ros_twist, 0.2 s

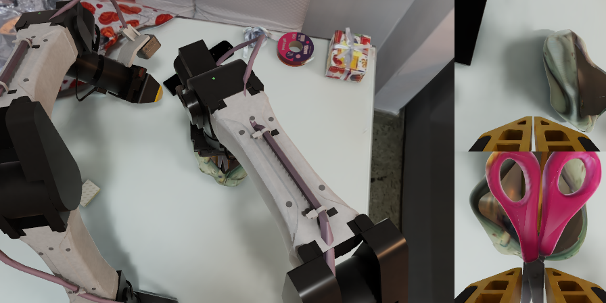R 320 51 130, 12 2 -99, 23 -97 1, 16. L 413 208 118, 21 -63 -75, -39 -76 53, 0. Camera 97 -1 701, 35 7 -93, 19 -98 0

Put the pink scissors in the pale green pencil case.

right_twist: {linear: {x: 0.000, y: -0.002, z: -0.001}, angular: {x: 0.00, y: 0.00, z: 0.00}}
right_gripper: {position: 0.000}
left_twist: {linear: {x: 0.000, y: 0.000, z: 0.000}, angular: {x: 0.00, y: 0.00, z: 0.00}}
left_gripper: {position: 0.000}
